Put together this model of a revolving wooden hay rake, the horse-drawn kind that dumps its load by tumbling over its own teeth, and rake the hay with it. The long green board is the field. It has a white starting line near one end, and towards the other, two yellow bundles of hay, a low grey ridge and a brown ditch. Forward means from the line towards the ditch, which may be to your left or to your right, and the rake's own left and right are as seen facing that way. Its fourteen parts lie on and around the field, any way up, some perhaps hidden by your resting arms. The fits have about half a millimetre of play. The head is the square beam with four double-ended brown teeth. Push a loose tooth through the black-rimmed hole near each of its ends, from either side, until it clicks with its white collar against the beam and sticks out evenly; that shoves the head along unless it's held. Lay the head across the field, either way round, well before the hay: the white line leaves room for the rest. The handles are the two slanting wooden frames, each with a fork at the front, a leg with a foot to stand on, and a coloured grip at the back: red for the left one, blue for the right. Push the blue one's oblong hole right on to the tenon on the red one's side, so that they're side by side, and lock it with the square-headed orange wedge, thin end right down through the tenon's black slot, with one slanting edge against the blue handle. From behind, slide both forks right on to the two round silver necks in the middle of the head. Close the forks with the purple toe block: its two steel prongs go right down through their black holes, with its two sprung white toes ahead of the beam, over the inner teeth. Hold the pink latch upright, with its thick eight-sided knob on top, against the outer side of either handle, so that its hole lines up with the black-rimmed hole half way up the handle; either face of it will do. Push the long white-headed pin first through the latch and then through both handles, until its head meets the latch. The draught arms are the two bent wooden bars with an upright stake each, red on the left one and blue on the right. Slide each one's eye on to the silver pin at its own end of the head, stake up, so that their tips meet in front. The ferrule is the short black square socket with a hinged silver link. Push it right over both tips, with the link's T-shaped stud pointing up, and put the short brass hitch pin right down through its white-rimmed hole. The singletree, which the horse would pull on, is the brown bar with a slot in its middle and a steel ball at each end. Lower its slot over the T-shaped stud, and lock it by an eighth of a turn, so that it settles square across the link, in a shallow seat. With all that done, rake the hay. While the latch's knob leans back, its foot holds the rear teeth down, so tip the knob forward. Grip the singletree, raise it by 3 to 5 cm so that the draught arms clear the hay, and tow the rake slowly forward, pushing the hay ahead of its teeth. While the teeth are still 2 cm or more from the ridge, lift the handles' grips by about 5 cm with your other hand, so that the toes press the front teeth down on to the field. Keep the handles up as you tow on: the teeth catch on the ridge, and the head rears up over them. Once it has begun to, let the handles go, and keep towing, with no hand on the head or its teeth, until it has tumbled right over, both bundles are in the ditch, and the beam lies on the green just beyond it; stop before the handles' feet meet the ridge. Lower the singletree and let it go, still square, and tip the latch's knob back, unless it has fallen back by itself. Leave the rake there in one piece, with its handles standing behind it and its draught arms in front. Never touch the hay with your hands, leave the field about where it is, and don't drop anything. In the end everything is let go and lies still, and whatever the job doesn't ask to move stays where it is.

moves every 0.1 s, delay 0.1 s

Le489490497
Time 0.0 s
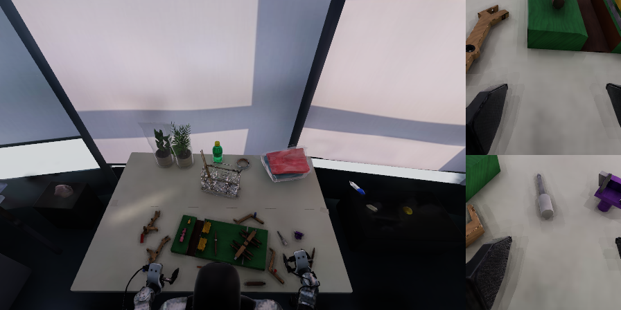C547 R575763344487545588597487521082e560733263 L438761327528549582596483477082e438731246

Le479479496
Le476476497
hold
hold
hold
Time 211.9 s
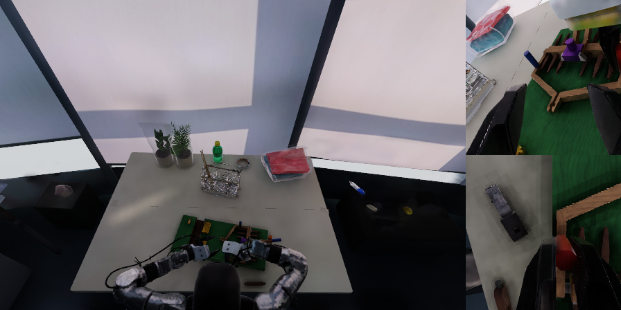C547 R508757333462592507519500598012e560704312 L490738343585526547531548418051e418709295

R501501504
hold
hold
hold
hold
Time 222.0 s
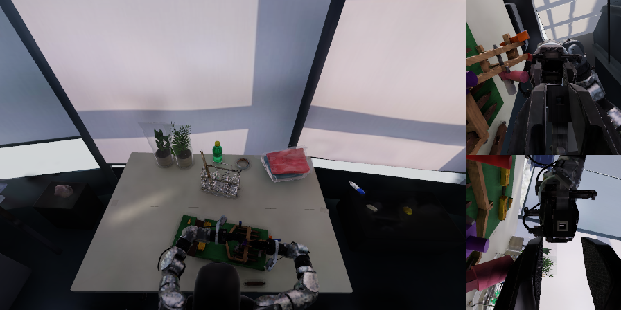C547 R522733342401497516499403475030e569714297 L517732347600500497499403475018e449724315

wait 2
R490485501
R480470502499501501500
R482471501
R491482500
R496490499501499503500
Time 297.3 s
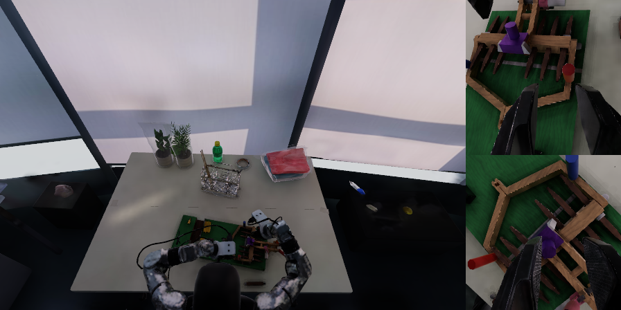C547 R530742355461587530580517558032e563705309 L509743335573567516503521402031e435715314

R501499489499499508500
R501499490499499507500
R502496493501499506500
R501497494500499506500e509492489
R503498494500500505500e509490488
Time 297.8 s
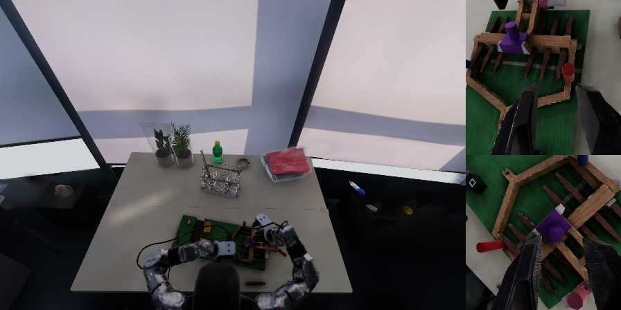C547 R531742351454584528577523559032e567703304 L509743335573567516503521402031e435715314

R502499493499500505500
R500499495500500505500
R500499497500500503500
hold
R499498501
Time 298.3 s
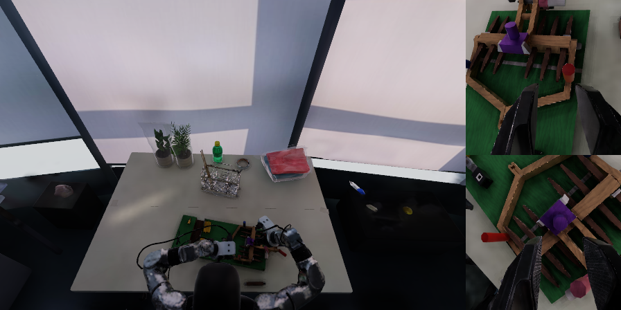C547 R532742348450582527576527559032e570701300 L509743335573567516503521402031e435715314

R500498501
R500498502
hold
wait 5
R498511503502493499508
R497522505504487497508
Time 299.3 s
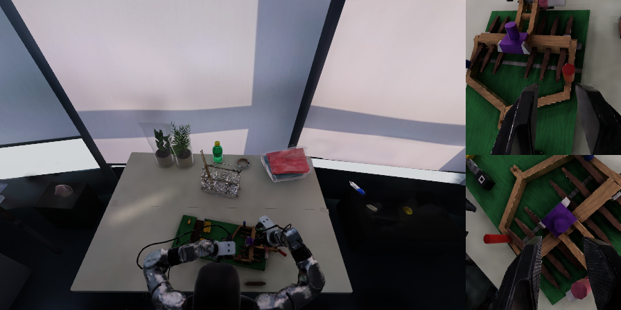C547 R531742348448581527575528560033e570701300 L509743335573567516503521402031e435715314

R511514506506482493509
R523498503507480492505
R532488502508479490508
R532487501507479490506
R532492500506478489507
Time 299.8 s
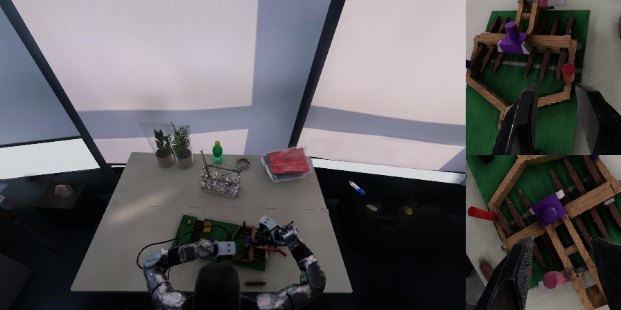C547 R537742349447582520558518580047e570698299 L509743335573567516503521402031e435715314

R532496499505479488500
R528505497505479488500
R523510496504481489500
R517510497503486492500
R513512497502490493500
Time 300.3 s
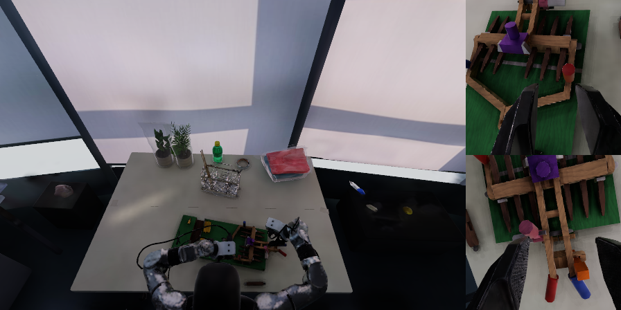C547 R548742348453588511533506594052e571696298 L509743335573567516503521402031e435715314

R508512497502492494500
R506512497501493495500
R505510497501494496500
R504510498501494496500
R505510497501494496500
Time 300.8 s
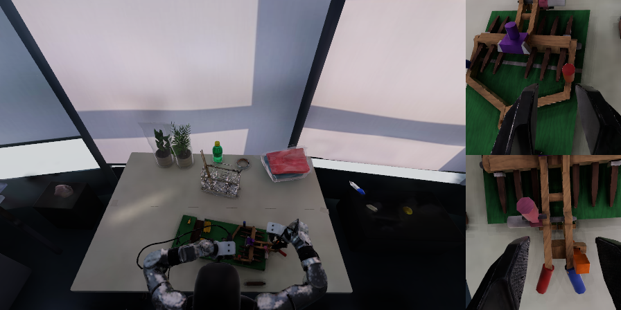C547 R550746347457590507522502598052e571698298 L509743335573567516503521402031e435715314

R505510498501495496500
R504507498501497497500
R503504500
R502502500
R503501500
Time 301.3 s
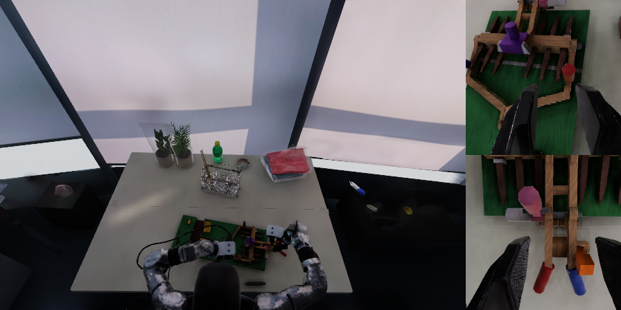C547 R551749346459591506517501599052e571698298 L509743335573567516503521402031e435715314

R502502500
R503502500
R502501500
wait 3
R498514501
R494527501
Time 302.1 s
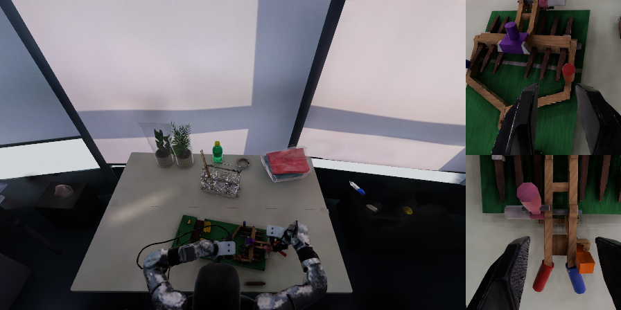C547 R552749346460592506517500599052e571699298 L509743335573567516503521402031e435715314

R491531502
R491525502
R495514502
R498506500
R500502500500499499460
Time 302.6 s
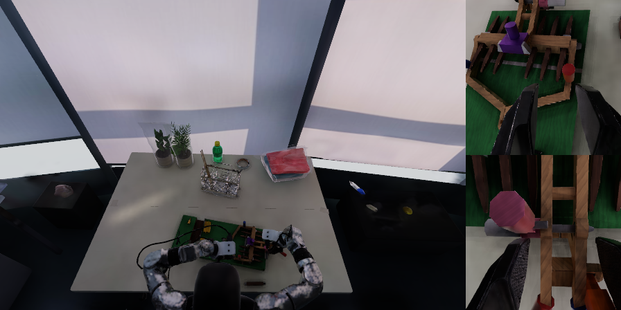C547 R549759347461592506517500599052e570703300 L509743335573567516503521402031e435715314

R500501500500499500460
R499501499500499500460
R499501500500500500469
R499501500500500500469
R500501500500500500469
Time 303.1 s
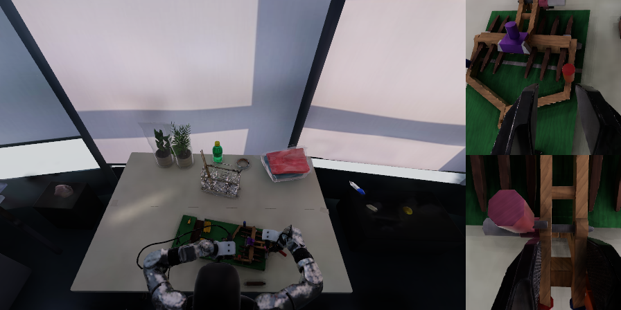C547 R549759347461592506516500599032e570703300 L509743335573567516503521402031e435715314

R499497500499500494490
R498494500498500489490
R498492500498500485490
R499491500497500484490
R499491500497500483490
R499491499497501483490
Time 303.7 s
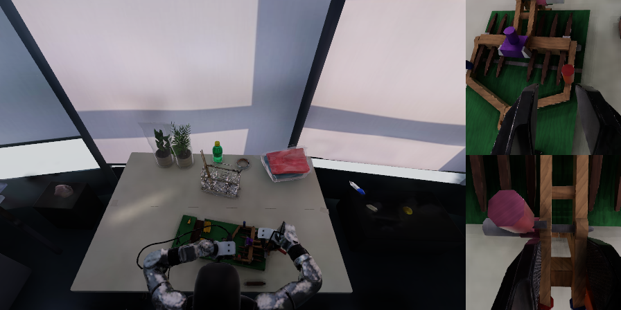C547 R548756347477597504516500599032e568701303 L509743335573567516503521402031e435715314

R499491499498501483490
R500490499497501484490
R498492500498500487490
R496494500498501490490
R492496501499501494490
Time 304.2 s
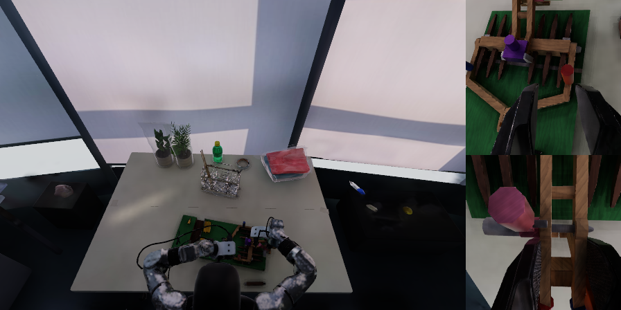C547 R547753347498600500517500599032e564698308 L509743335573567516503521402031e435715314

R489498501500500497490
R491499501
R490499501e494493505
R489499501e494492506
R488500500
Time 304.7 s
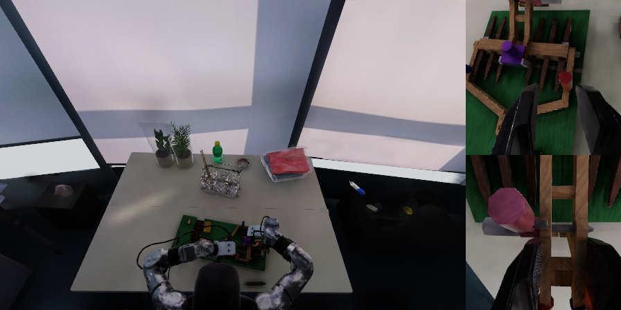C547 R545752348503600500518499598032e562697310 L509743335573567516503521402031e435715314

R491500499
R491502500
R491504501
R492503500
R494502499
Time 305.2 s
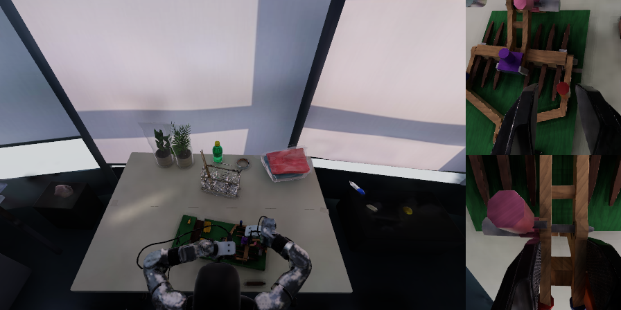C547 R543752348504600501518499598032e560696312 L509743335573567516503521402031e435715314

R495501499
R496501499
R495501499
R495501499
R495501499
R495501499
R497500499499499501490
R498499500500500500490
R498499501500498500490
R498499502500496500490
R498499503500496500490
R498500501500497501490
R497500501
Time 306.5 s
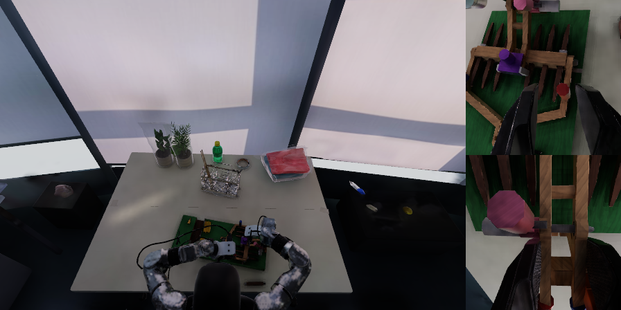C547 R543752348503600500517499599032e560696312 L509743335573567516503521402031e435715314

R497499501
R498499501
R498499501
R498499501
R498499501
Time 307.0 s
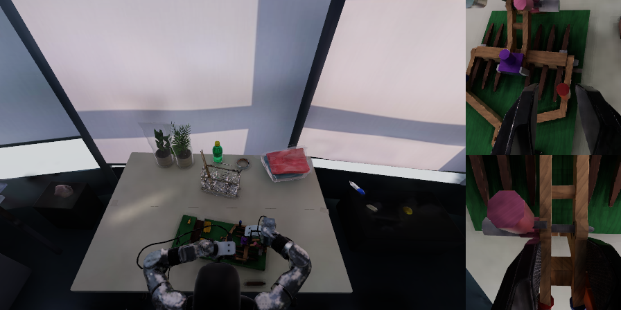C547 R542752349503600500516499599032e560696312 L509743335573567516503521402031e435715314

hold
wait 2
R499500501500500500514 L486502505496503503500
R499500500500500500514 L472504510493506506500
R499500500500500500512 L470504512494506506500
R502499499 L471508512493507506508
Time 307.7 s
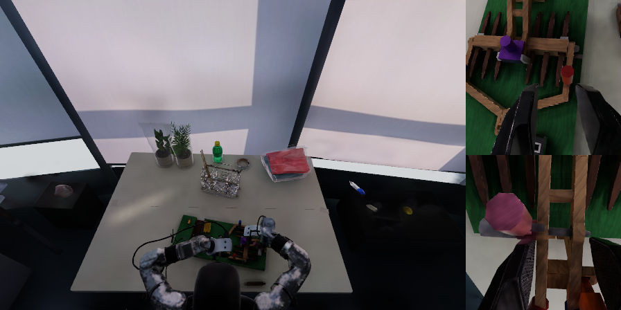C547 R542753349503600501514499599043e560696312 L503744337570570510499516401031e433712313

R503499499 L469511513493508506508
R502499500 L470510515494506506505
R502495500 L470510513495505506500
R501491500 L472509512495505506500
R501490499 L473509511495505506500
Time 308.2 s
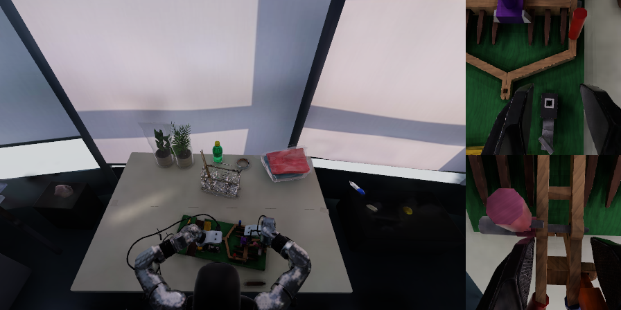C547 R542752349503600501515498599044e560695312 L492748342565576496488505401038e430709312

R501492498 L477508510496504505500
R501491498500500500507e500488499 L487505506498503503500
R501489498500500500507e499486499 L494502503
R501491497
R501495496
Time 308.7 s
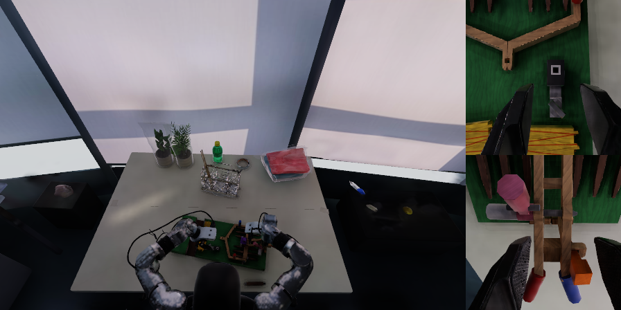C547 R542746350503600503516496599050e560691312 L485751345561579490484500401039e430708313

R501494497
R501493498
R500493498
R500495498
R501498498
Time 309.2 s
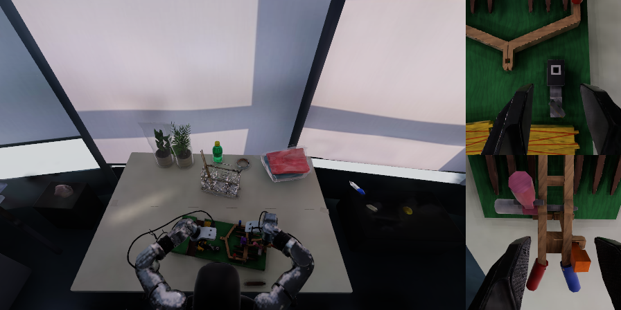C547 R542743349503600502515497599050e560689311 L485750345561579490483500401039e431708313

Re499495500
Re498495500
R501502499
R502502499
hold
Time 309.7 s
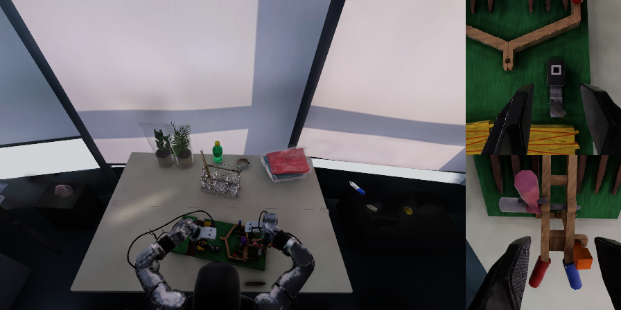C547 R542742349503600502515498599050e560687311 L485750345561579490483501401039e431708313

hold
hold
hold
hold
hold
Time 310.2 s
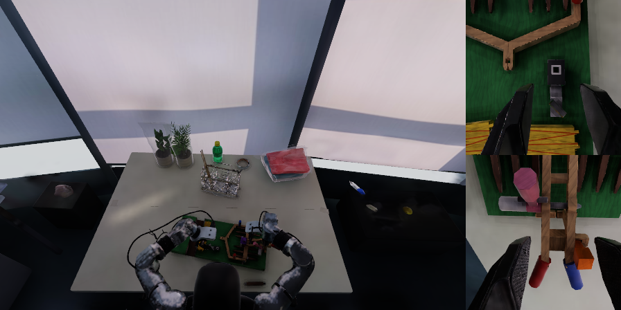C547 R543743349503600501515499599050e561687311 L485750345561579490483501401039e431708313

hold
R494494500503502507500 L506512499
R489489499505504515500 L512525498
R483486497506505521500 L515529497
R479486496506504522500 L514525497
R477486498507504523500 L508514498
R476488500507504523500 L504508499
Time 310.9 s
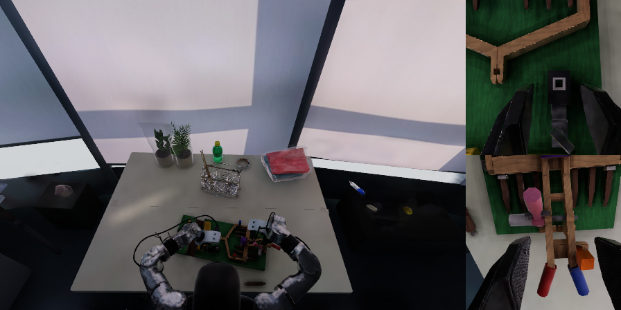C547 R539738348481598509523495597050e565688306 L489758344561579490483501401039e433712314

R475492502507505523500 L501504499500500500461
R474495503507505523500 L501503498500500500461
R474498503507505523500 L502502497500501500475
R474499504508505523500 L502502497499501500483
R474498504508506523500 L501502498499500500483
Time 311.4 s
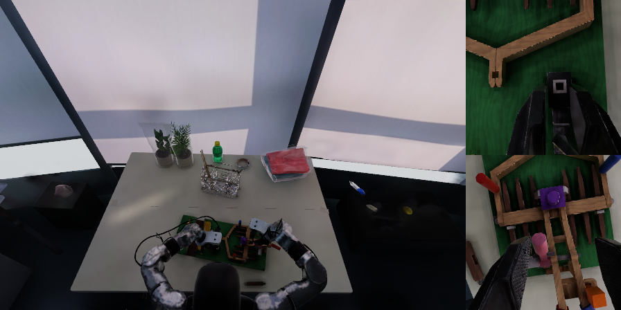C547 R530738349453586522535495594050e569691300 L490759344560579491483502401018e434713314

R475497503508506523500 L500502498499500500483
R478495501508506521500 L502489506
R481493499507505519500 L503476513
R484492498506504516500 L503469518499501500490
R487492496506504515500 L500480524500500499490
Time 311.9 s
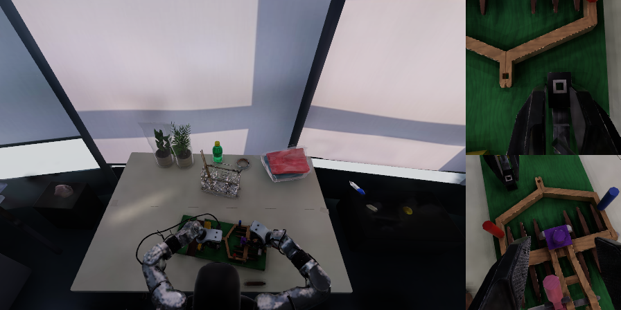C547 R522739350434566536546498589050e572696295 L490756347559580490482501402018e436711315

R490492494505504513500 L496494526500499499490
R492492494505504512500 L493501527501498500490
R492492494504503510500 L492501524
R494494495503502508500 L494500517
R496495497502501505500 L496503510
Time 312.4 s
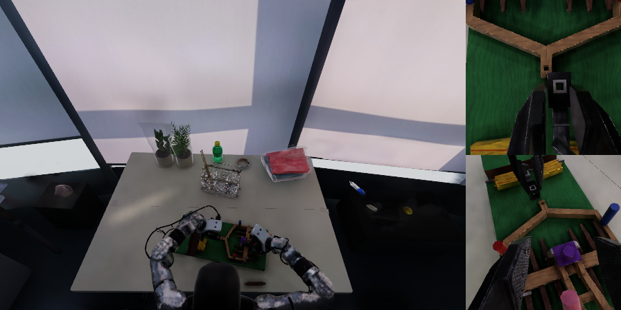C547 R519737348427553544552499586050e574696290 L489755356560580489484499401018e442710319

R497497498 L498504506
R498499498 L500505503
R498500498 L500507502
R499500498 L500507502
R499500498 L500507502
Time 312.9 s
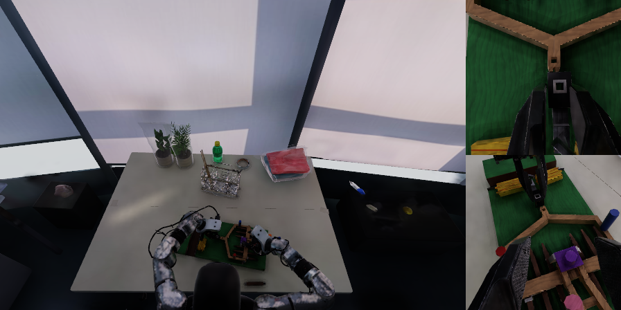C547 R518736348426550546552499585050e574696290 L489758357560580489484499401018e444712320

L499505502
L500502502
hold
hold
hold
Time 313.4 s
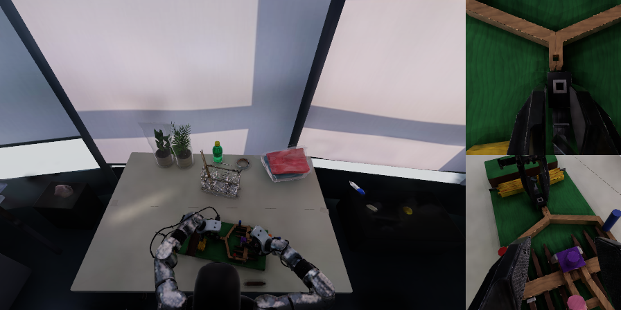C547 R518736348426550545552500585050e574696289 L489759357560579490483500401018e445713320

hold
L500499502
L500499502
L500499502
L500499502
L500499502
hold
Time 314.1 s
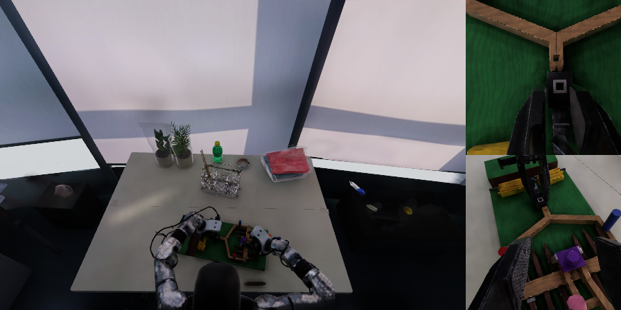C547 R518736348426550545552500585050e574696289 L489759357560579490483500401018e445712320

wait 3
L502499500
L504499499
L506499499
L507499498
L507499498
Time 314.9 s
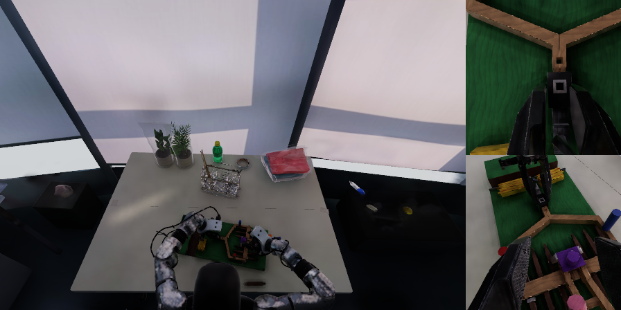C547 R518736348426550545552500585050e574696289 L490759358559580491484500401018e445712320

L508499498
L506499498
L504499498
L503499499
L502499499
